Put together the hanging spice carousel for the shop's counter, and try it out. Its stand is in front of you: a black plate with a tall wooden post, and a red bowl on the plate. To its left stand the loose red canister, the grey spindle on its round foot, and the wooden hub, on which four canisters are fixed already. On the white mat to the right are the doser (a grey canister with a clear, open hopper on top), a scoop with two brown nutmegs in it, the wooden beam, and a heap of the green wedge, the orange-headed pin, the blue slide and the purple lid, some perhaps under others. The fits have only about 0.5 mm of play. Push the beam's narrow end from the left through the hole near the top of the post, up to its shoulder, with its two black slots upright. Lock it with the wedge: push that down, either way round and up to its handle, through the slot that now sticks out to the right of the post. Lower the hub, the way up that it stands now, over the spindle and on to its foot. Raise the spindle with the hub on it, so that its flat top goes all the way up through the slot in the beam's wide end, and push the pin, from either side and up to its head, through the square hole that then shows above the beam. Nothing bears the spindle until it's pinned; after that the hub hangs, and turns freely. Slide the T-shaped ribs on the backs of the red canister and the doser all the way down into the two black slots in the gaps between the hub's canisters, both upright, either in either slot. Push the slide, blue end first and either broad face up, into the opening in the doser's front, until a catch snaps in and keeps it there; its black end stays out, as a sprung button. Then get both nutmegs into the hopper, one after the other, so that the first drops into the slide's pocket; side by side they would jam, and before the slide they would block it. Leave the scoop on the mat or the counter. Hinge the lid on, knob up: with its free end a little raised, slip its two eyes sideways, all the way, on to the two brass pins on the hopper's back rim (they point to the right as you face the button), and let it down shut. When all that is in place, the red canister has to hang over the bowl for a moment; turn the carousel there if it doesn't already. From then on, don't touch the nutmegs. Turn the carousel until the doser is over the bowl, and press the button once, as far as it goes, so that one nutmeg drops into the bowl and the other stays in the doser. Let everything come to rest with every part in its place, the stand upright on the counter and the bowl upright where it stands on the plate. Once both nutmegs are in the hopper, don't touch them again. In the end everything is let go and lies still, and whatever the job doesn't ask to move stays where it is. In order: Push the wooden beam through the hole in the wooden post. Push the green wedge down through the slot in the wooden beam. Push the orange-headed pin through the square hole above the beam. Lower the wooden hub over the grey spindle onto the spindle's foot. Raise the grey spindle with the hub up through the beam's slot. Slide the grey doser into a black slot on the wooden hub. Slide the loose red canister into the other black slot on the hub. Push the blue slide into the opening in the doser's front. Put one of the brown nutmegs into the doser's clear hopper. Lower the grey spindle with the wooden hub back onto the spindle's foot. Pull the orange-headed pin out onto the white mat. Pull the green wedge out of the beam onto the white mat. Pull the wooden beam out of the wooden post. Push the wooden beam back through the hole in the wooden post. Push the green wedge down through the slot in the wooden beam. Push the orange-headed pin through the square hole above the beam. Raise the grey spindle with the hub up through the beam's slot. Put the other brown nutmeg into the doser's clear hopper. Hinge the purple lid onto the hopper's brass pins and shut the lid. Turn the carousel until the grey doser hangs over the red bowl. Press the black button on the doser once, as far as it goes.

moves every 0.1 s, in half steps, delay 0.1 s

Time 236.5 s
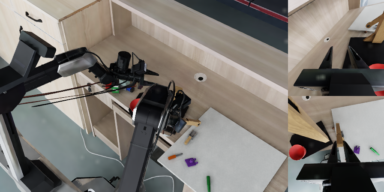C549 R536732418555571543562500421018 L515737480597524500492533406042

R497508503
R496512501
R496514499
R495518497
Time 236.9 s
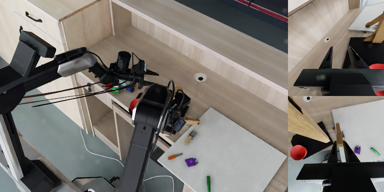C549 R536732419556570544561501421018 L515737480597524500492533406042

R496514499
R496510499
R496506499
R496504499
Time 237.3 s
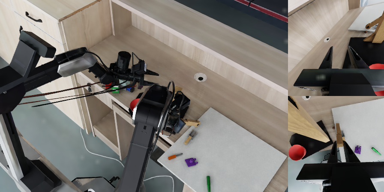C549 R536733419556571544561500421018 L515737480597524500492533406042

R496504499
R496504501
hold
hold
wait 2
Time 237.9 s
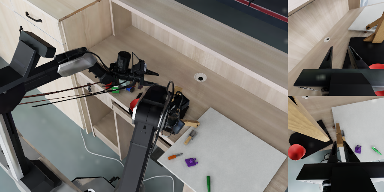C549 R535734419556571543561500421018 L515737480597524500492533406042

R499502504
R496506507
R494506510
R494504510
R496500509
R496500507
